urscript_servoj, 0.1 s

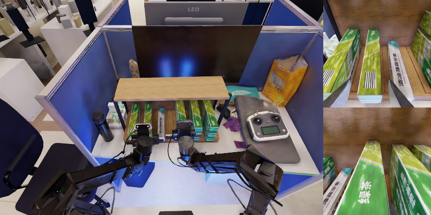R joints 47 103 47 50 49 4, 396 -53 175, 99 0 -11, 0 -100 2, 34. L joints -39 81 38 23 -41 -12, 363 128 166, 95 0 -32, 0 -100 0, 53. Camera -84 36 849, 66 1 -75, -1 -100 -3
servoj([0.8239, 1.7958, 0.8139, 0.8736, 0.8508, 0.0784]) # right
rq_move(155) # right
servoj([-0.6873, 1.4084, 0.6573, 0.3932, -0.7211, -0.2127]) # left
rq_move(100) # left

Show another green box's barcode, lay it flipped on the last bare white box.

servoj([0.8240, 1.7903, 0.8134, 0.8842, 0.8505, 0.0773]) # right
rq_move(188) # right
servoj([-0.6878, 1.4088, 0.6603, 0.3643, -0.7131, -0.2194]) # left
rq_move(97) # left
